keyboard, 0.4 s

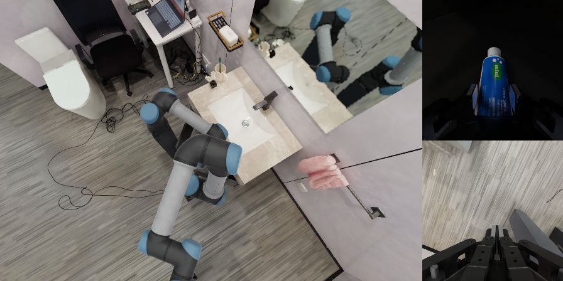R -115 1044 -293, 0 100 0, -81 0 59, 1. L 107 1817 576, 13 61 78, 99 0 -16, 43. Camera 1848, 0 96 30, 100 0 0

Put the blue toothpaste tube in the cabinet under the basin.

R> x1 L> w1 z23
